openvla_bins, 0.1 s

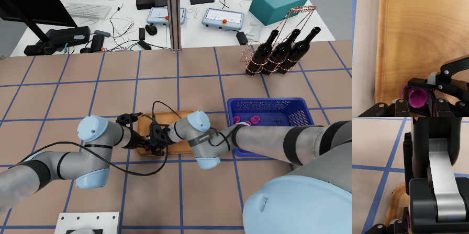R -130 135 689, -70 40 60, -16 -90 41, 34. L -133 130 682, 34 33 88, 93 -28 -25, 28. Camera 697, -5 -41 -91

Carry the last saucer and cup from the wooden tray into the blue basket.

128 128 127 128 128 128 75 128 128 128 127 128 128 118
